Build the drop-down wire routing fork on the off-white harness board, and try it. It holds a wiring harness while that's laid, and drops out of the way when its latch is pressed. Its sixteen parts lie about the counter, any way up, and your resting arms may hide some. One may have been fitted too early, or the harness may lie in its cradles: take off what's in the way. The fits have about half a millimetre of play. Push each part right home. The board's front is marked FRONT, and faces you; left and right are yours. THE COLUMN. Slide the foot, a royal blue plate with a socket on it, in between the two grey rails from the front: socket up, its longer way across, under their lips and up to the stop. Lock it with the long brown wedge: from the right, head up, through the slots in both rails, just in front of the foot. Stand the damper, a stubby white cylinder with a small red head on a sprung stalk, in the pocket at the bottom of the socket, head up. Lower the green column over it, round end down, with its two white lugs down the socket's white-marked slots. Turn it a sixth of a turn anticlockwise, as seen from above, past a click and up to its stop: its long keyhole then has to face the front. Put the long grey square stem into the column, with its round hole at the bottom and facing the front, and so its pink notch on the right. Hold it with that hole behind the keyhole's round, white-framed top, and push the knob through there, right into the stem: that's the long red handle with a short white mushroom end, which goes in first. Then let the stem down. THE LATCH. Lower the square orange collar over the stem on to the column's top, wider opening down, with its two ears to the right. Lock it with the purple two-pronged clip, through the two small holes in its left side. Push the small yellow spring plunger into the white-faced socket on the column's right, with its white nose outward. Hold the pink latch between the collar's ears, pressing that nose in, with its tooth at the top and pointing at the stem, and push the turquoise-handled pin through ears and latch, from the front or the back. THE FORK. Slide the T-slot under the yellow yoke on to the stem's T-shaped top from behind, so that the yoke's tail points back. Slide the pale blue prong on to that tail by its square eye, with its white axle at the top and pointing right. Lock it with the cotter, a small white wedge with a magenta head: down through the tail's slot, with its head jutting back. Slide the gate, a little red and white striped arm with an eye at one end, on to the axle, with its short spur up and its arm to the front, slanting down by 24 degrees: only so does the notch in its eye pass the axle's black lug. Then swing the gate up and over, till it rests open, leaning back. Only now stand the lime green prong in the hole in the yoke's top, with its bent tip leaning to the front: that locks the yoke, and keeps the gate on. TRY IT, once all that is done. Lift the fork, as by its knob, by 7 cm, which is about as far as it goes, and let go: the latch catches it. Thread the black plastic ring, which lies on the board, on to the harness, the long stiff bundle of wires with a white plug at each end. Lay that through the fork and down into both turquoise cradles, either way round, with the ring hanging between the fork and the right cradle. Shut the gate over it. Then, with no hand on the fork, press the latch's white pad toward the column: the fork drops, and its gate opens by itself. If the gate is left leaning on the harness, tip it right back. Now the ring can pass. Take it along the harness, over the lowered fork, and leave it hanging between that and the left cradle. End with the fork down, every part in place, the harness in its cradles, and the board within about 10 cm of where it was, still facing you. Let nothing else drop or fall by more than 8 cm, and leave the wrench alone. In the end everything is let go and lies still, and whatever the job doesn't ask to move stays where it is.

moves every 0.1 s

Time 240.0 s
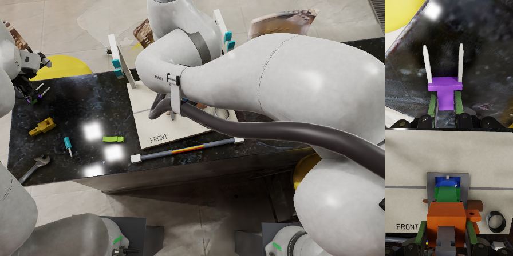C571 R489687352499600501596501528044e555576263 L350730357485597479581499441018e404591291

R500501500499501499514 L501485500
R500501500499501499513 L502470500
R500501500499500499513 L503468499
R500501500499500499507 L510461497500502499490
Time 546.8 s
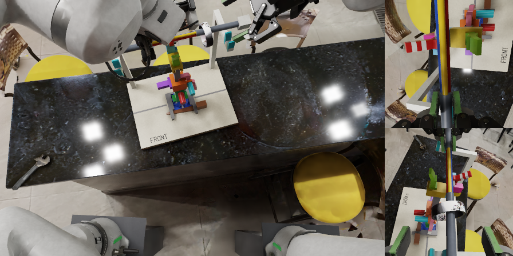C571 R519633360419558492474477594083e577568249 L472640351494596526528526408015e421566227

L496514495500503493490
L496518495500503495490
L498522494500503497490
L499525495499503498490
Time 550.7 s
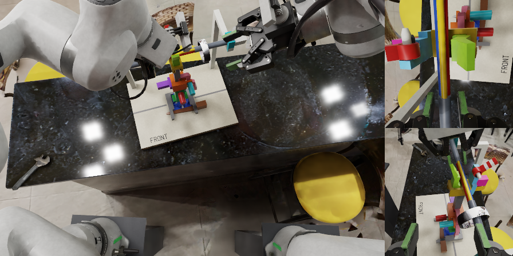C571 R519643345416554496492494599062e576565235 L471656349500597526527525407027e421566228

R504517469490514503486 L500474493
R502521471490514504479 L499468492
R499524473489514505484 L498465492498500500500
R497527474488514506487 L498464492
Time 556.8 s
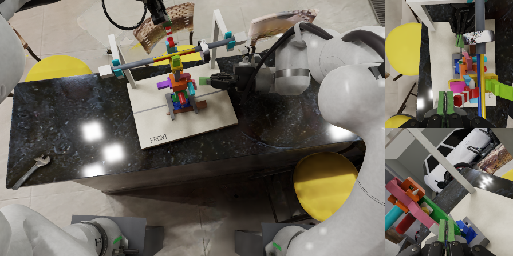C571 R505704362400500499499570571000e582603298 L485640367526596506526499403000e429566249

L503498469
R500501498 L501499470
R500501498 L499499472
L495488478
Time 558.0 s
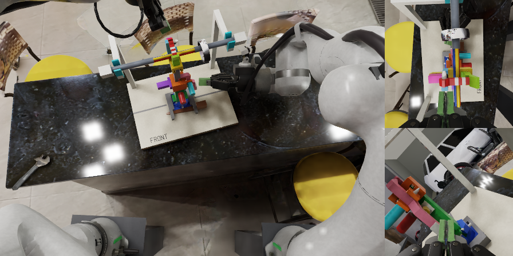C571 R505704361400500499499571571000e581603298 L484633358526596506527499404000e425565241

L499500498
L500500498
L500499498
hold
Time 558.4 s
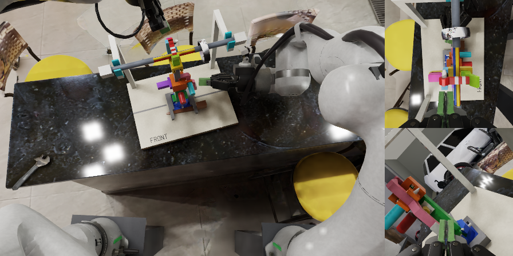C571 R505704361400500499499571571000e581603298 L484633358524597507528500404000e425565241

hold
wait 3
R497501499
R494502498
R490502497
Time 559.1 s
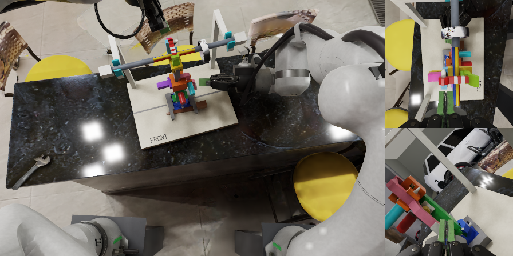C571 R505704361400500499499571571000e581603298 L484633357524597506528499404000e425565241

R488502497
R487503498
R487503499
R489502501
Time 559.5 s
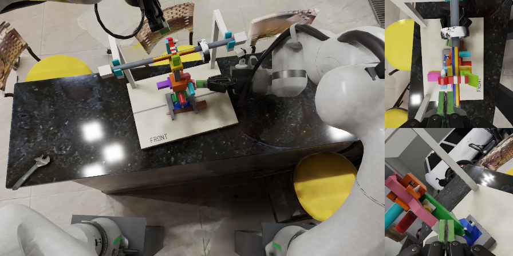C571 R503704359400500497498571570000e580603298 L484633357524597506528499404000e425565241

R490501502
R490501501
R489501501
R488501501
R487501501
R487501500
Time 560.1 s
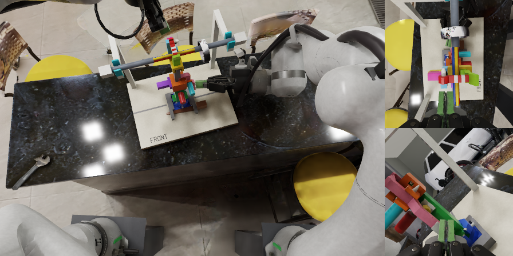C571 R502705359400500497498571571000e580603298 L484633357524597506528499404000e425565241

R487500500
R486500500
R486500500
R485500499
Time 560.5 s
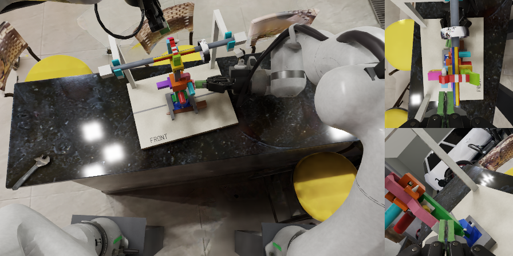C571 R502705359400500498499571571000e580603298 L484633357524597506528499404000e425565241

R486500499
R487500500
R487499500
R488499500
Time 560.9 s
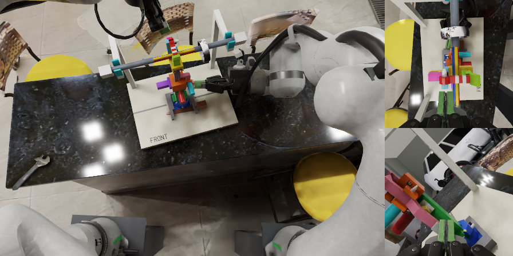C571 R500705359400500498499571571000e579603298 L484633357524597506528499404000e425565241

R489499500
R493499500
R499499501
R499498500
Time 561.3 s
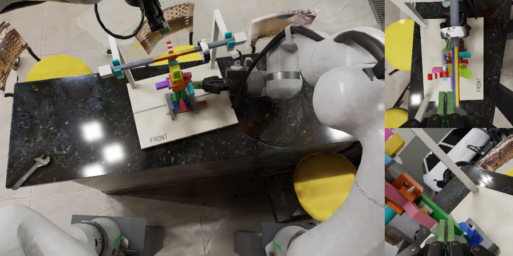C571 R498705359400500499500571571000e579603298 L484633357524597506528499404000e425565241

R499498500
R499498500
R499498500
R499498500
R499498500
R499498500
R499498500
R499498500
R511498503 L510496499502500504530
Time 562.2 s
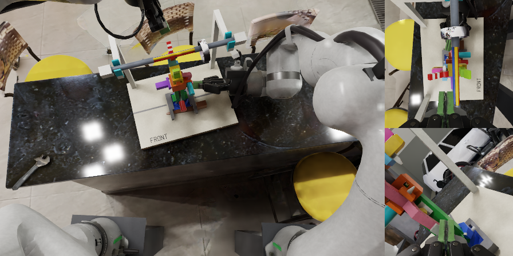C571 R498705359400500499500571571000e579603298 L484633357524597506527500404001e425565241

R523498507 L519491498504500508530
R537492504 L531498497505499512540
R549487501 L540506496506498515540
R549488499 L536510499505498513540
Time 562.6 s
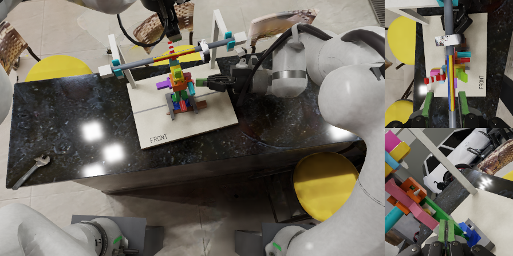C571 R504703360400499500499570572000e581602297 L491633354513598511526508404033e427565241

R539492497 L535516503504497513540
R527497495 L530518506504497512540
R518501494497498498500 L527517508504497511534
R514503494497498498500 L523513508503498509525
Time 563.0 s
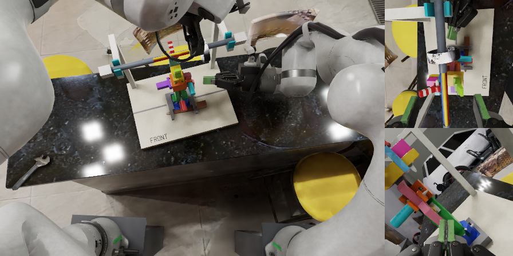C571 R509701361400499501500569572000e584600296 L500639353501599515526515405069e431566244

R514503495497498498500 L516513509502498506516
R513502497498498499500 L510512510501498504507
R510501498 L507512510501498502500
R505500500 L506511510
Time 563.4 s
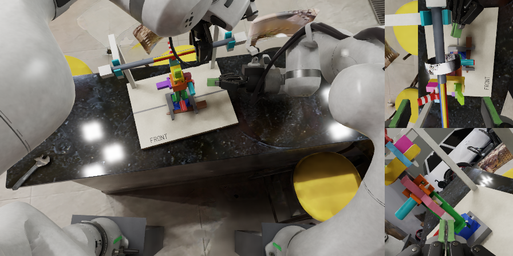C571 R512701359400500499499570571000e584600296 L502642354497599516526517405081e434566246

L505510508
L505511507
L504511506501498502500
L504511505
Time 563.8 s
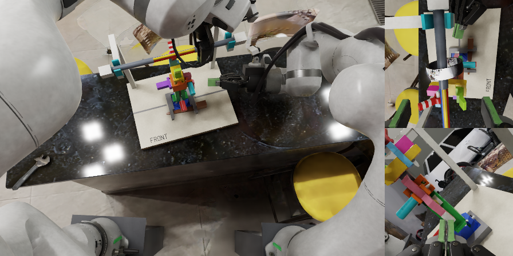C571 R512701359400500499499571571000e584600296 L503645355497599517526517405081e435566247

L504509504
L504506503
L503504503
L503503503
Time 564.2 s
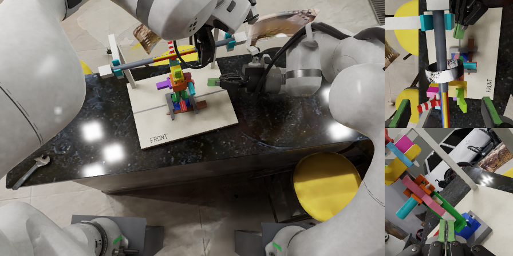C571 R512701359400500499499571571000e584600296 L503646355496598517526517405081e435567248

L503503503
L503503503
L502502502
L501500502
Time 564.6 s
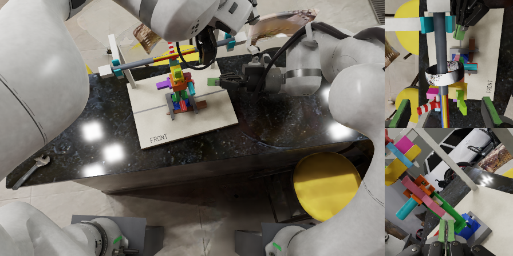C571 R512701360400500499499570571000e584600296 L503647356495598517527518405081e436567248

L501499502
L501498502
L501498502
L500498501
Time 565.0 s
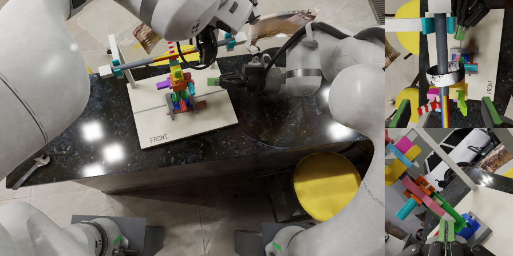C571 R512701360400500499499570571000e584600296 L504647356495598518527518405081e436567249

hold
hold
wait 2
L506509503
L512515506
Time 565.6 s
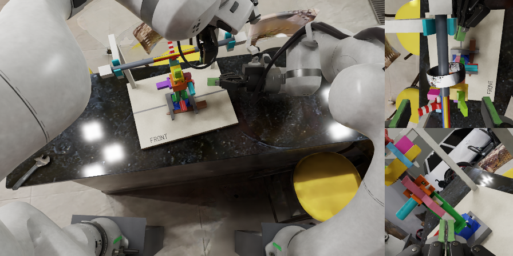C571 R512701360400500499499570571000e584600296 L504647356495598517527518405081e436567249

L514517507
L511519507
L507518507
L503516506
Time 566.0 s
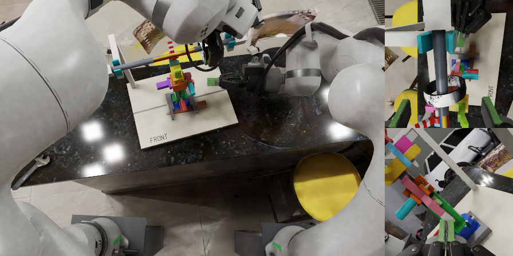C571 R512701360400500499499571571000e584600296 L507653358495598517527517405081e439568253

L501513504
L500511503
L499508502
L498508502
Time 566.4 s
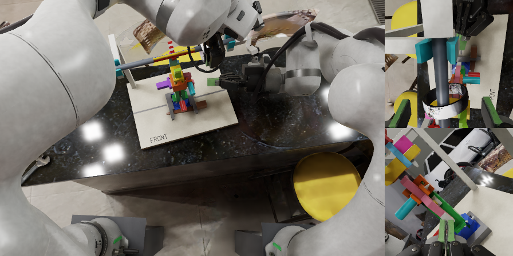C571 R512701360400500499499571571000e584600296 L508656359495598516527517405081e440569254

L497509501
L496511501
L496509501
L496507500
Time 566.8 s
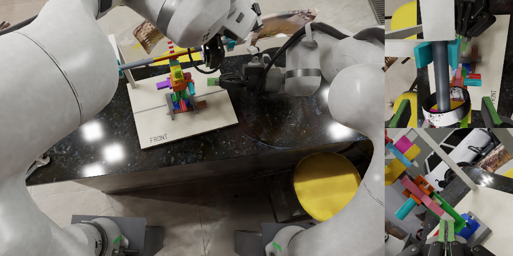C571 R512701360400500499499571571000e584600296 L508658360495598516527517405081e441569255

L497504499
L497503499
L497502499
L497502499
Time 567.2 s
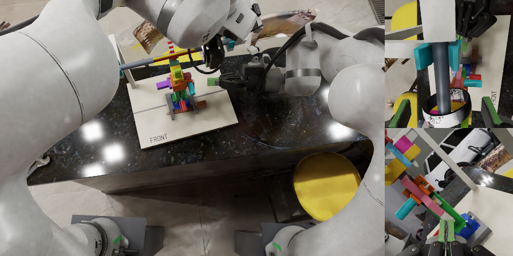C571 R512701360400500499499571571000e584600296 L508659360495598517527518405081e441569255

L496502498
L496501498
L497499498
L497497498
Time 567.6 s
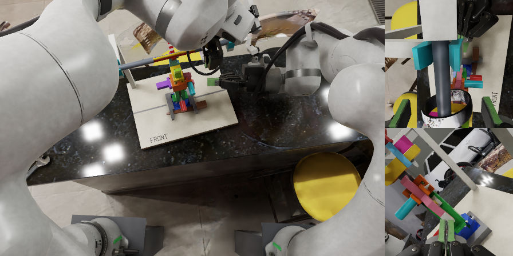C571 R512701360400500499499571571000e584600296 L507660360495598517527518405081e440569255

L498497498
L499498498
hold
hold
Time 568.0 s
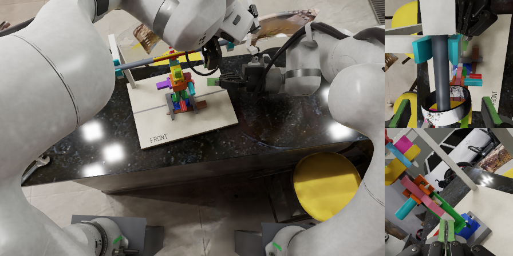C571 R512701360400500499499571571000e584600296 L507659359495598517527518405081e440568254

hold
hold
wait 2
L501500500500500500460
L501500500500500500460
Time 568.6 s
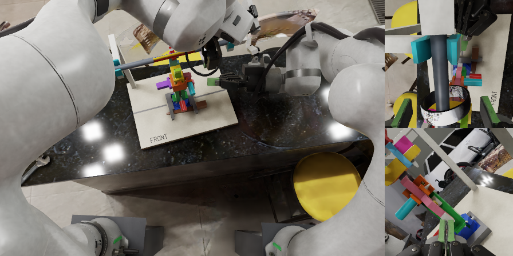C571 R512701360400500499499571571000e584600296 L507659359495598517527518405073e440568254

L501500501500500500460
L501500501500500500460
L501500501500500500460
L500500501500500500460
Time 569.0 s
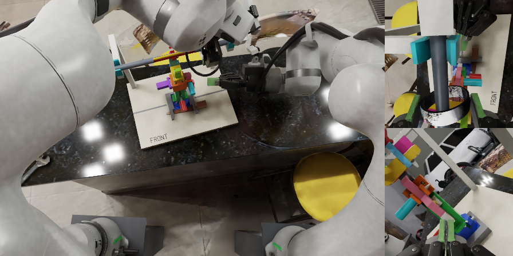C571 R512701360400500499499571571000e584600296 L507659359495598517527518405057e440568254

L500500501500500500460
L500500501500500500460
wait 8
L499493501500502497490
L498486501501504494490
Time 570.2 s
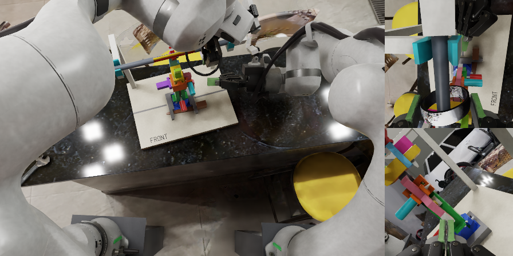C571 R512701360400500499499571571000e584600296 L507658360496598518527519405057e439568254

L489484498501504495490
L481485491500504496490
L472490485499503497490
L466494481499502497490
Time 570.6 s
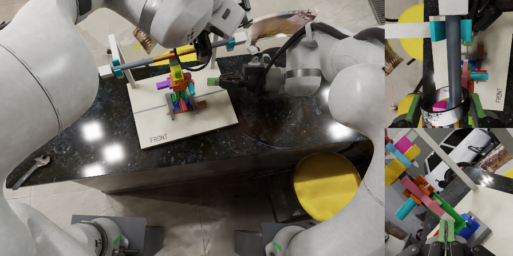C571 R512701360400500499499571571000e584600296 L502655361498598520526520405057e436567251

L461497479498502497490
L459499478498502497490
L458500477499502497490
L458500477499502497490
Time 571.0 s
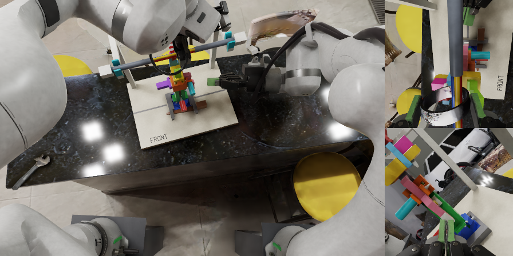C571 R512701360400500499499571571000e584600296 L489654358498598519526519405057e431566244

L458500477499502497490
L458500477499502497490
L464503479499503497490
L469506480499503497490
